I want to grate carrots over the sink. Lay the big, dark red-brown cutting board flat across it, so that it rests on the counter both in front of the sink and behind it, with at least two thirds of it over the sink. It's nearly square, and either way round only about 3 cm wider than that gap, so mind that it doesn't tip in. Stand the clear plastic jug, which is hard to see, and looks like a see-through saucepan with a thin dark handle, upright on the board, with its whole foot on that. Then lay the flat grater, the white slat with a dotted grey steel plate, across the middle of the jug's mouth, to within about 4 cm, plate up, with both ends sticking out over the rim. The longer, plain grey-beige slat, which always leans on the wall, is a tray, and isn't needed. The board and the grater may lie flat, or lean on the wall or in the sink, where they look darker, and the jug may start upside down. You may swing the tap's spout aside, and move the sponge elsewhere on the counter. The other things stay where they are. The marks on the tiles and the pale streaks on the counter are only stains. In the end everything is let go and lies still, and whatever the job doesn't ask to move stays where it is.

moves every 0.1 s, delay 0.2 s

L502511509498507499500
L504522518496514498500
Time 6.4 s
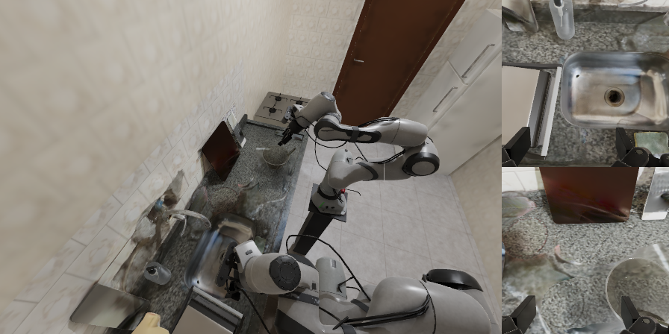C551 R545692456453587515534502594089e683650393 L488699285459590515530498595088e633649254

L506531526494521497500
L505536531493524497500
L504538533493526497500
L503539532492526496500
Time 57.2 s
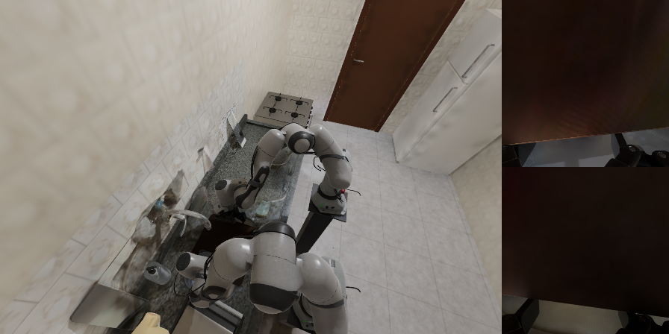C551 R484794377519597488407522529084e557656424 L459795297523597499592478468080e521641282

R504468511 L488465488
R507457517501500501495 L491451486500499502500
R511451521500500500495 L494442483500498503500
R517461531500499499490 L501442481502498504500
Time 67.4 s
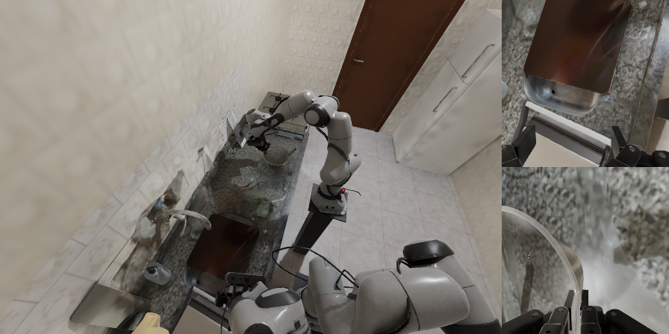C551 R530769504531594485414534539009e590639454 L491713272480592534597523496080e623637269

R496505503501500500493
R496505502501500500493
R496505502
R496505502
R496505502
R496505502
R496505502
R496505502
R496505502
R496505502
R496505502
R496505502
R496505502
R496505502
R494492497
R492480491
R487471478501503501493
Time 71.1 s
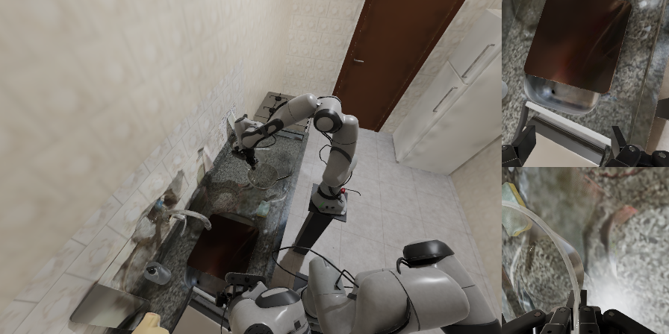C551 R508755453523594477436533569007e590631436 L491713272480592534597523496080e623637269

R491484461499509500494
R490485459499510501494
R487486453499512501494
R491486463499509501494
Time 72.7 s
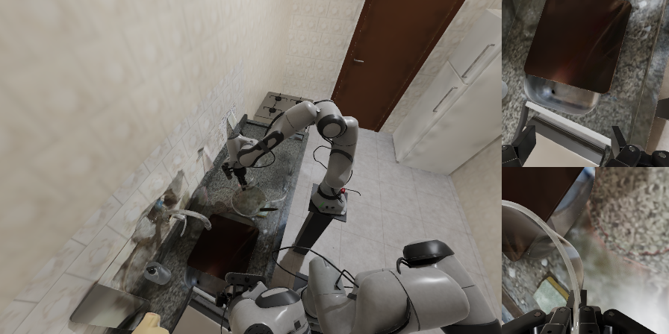C551 R493755411513595472463531587007e587630426 L491713272480592534597523496080e623637269

R486497461497509500494
R484497459497510500494
R481497454497512500494
R484496462497509499494
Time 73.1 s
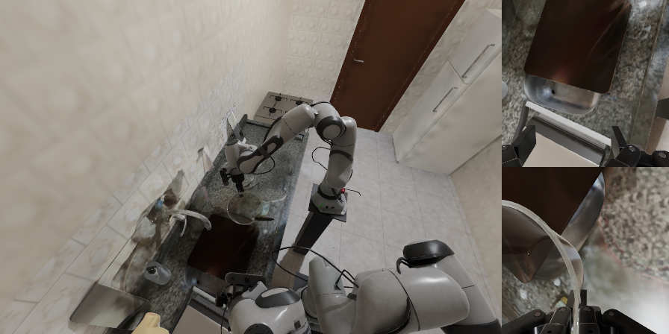C551 R489757401510595471470531590007e585631424 L491713272480592534597523496080e623637269

R483495460497509499494
R480495458497510499494
R477496455497511500494
R481495462497509500494
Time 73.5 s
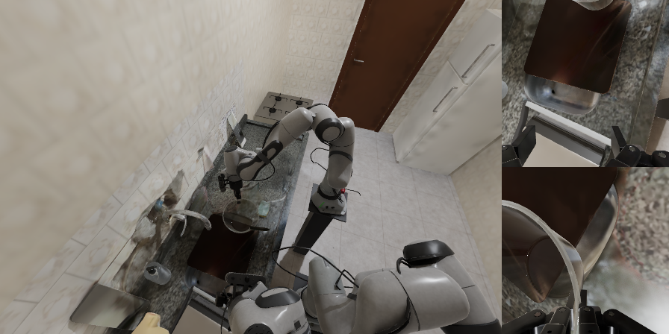C551 R486758390508595470478531593007e582633422 L491713272480592534597523496080e623637269

R482495465497508500494
R484494470497507499494
R484493473497507499494
R485493475498506499494
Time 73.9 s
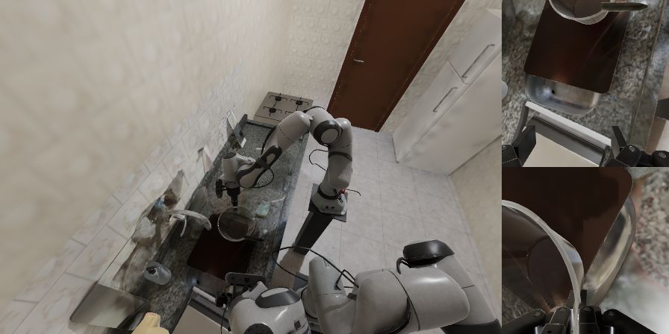C551 R482760380505595469486531594007e579634421 L491713272480592534597523496080e623637269

R486493478498505500494
R488493481498504500494
R489493484498504500494
R489493485499504500494
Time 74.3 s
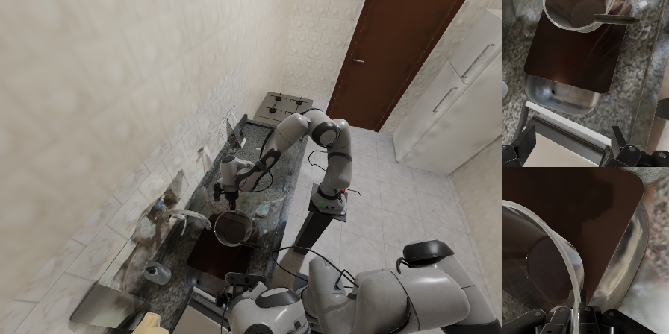C551 R480760375503595468491532594007e577636419 L491713272480592534597523496080e623637269

R489492485499503500494
R490492485499503499494
R491492489
R492492492
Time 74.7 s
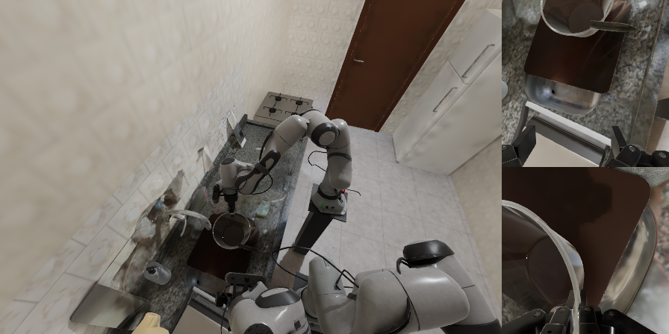C551 R478761371502595468493532594007e576637419 L491713272480592534597523496080e623637269

R493492495
R493492497
R494492497
R494492497
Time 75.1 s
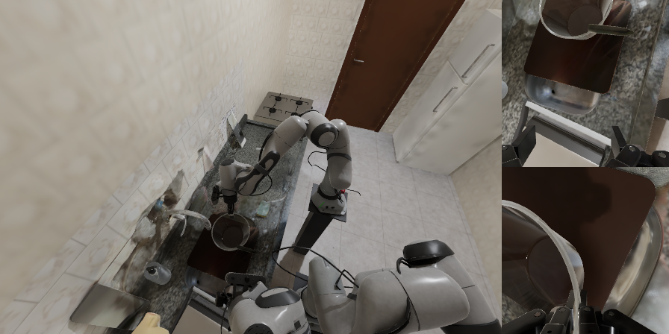C551 R478761370502594467494533594007e575637418 L491713272480592534597523496080e623637269

R495493497
R498495497
R501497499
R502499500
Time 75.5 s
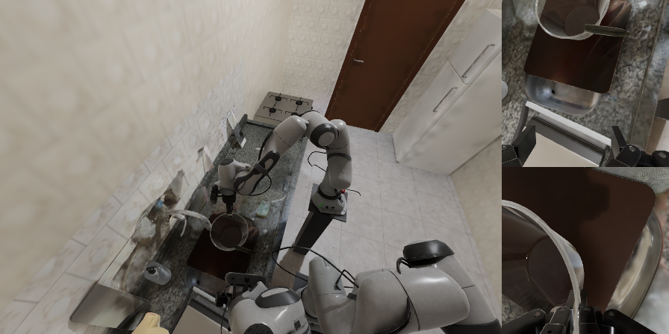C551 R476759369501594467495533594007e575637418 L491713272480592534597523496080e623637269

R502500501
hold
hold
hold
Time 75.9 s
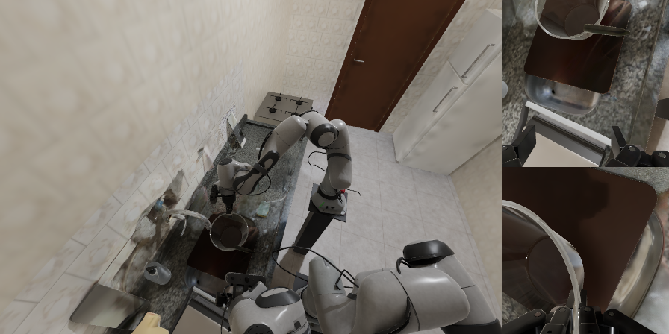C551 R476759369502594467495533594007e575637418 L491713272480592534597523496080e623637269

hold
R506505504499500501494
R510509508498500502494
R511510509498500502494
R512511510497500503494
R512510508496500504494
R511508507496500504494
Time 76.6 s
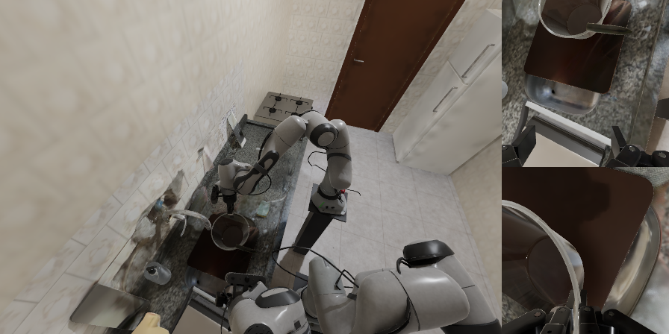C551 R478761371503594467496533594007e575637419 L491713272480592534597523496080e623637269

R510505505497500504494
R509505503497500504494
R508505501498500504494
R507503500498499504494
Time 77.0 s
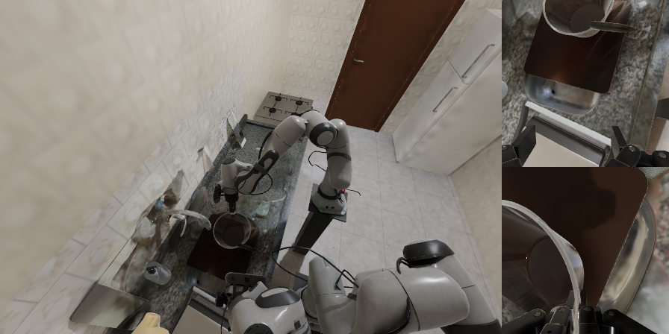C551 R480764373503594465496535594007e575637420 L491713272480592534597523496080e623637269

R506504500498499504494
R504505500498500503494
R504504500498500503494
R503503500498500503494
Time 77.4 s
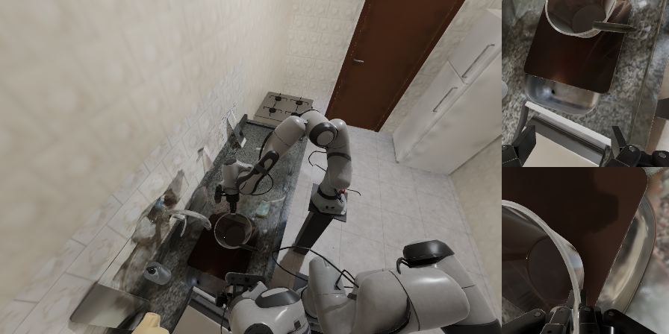C551 R481766373502594465495535594007e575637420 L491713272480592534597523496080e623637269

R502502500498500503494
R502501499498500503494
R502501499498500503494
R503501500498500503494
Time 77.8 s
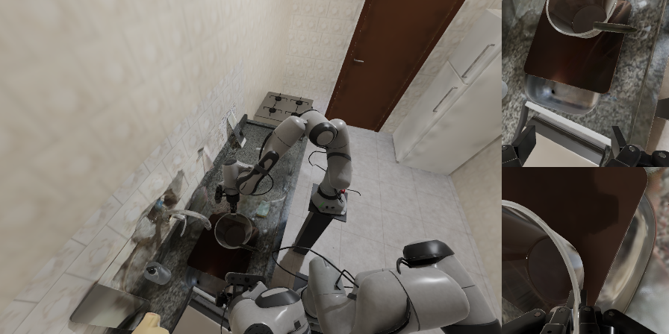C551 R481766373502594465495535594007e575637420 L491713272480592534597523496080e623637269

R503500500
R502499500
R502498500
R502498500
